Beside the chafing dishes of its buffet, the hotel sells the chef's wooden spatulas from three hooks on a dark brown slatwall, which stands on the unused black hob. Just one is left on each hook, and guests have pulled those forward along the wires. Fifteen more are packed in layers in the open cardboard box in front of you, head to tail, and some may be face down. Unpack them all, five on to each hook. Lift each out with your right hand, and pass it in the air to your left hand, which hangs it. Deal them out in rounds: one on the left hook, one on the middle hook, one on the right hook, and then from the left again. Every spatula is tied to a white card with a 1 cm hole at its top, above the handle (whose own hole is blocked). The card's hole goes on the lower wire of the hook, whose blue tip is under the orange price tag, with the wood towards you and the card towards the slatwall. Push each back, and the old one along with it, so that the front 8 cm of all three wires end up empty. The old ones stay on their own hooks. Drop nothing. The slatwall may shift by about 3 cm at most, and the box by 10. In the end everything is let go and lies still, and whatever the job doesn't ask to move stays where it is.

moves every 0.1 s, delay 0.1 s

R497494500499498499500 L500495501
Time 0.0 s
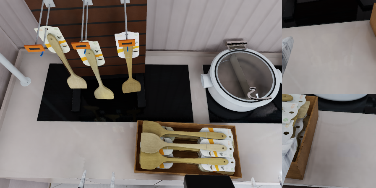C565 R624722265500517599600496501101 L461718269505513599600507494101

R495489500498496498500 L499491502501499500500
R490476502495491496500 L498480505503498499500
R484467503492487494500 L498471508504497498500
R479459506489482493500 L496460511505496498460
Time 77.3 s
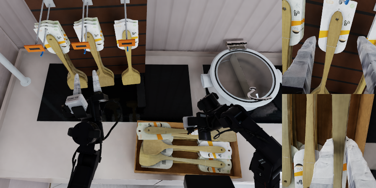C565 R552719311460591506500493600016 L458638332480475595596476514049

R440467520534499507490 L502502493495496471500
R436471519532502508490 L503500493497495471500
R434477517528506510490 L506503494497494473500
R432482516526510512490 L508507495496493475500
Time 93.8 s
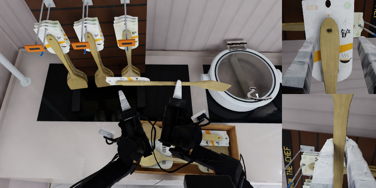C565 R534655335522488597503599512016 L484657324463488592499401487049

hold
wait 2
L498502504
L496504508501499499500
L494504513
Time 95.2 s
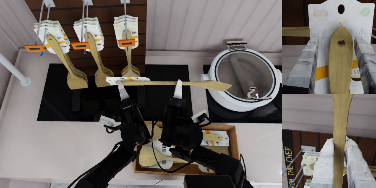C565 R534655335522488597502599512016 L482658333461489592497401487042

L500499501500500501460
L500500501500500500473
L500500501500500500476
L500500501500500501476
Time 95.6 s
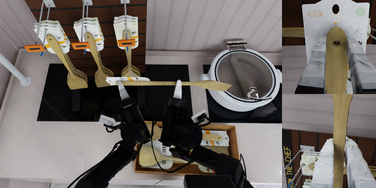C565 R534656335522488597503599512016 L482658334461489591497401486024

L500501501499500501476
hold
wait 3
R500500500500500500535
R500500500500500500535
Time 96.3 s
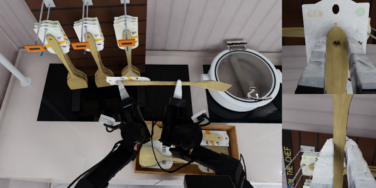C565 R534655335522488597502599512023 L482658334461489592497401487024

R500500500500500500527
R499502500500500499507 L499497499
R499502501 L499497499
R499502501 L499497499
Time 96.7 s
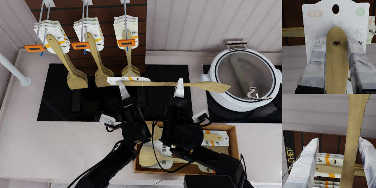C565 R534655335523487597501599513050 L483659334461490592499401489024

L499498499
R500501497
R501501493
R502502486499500496500 L496499501
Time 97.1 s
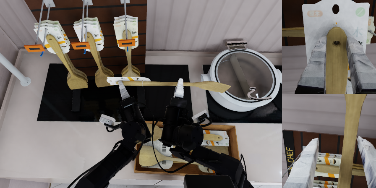C565 R534655334522487597502599513050 L483659334461490592498401488024

R504501481499499493500 L491498502501498500490
R499503489497495478500 L469495504502493504490
R495505499495493462500 L450491506503489507490
R494511507494491453500 L436489502503486509490
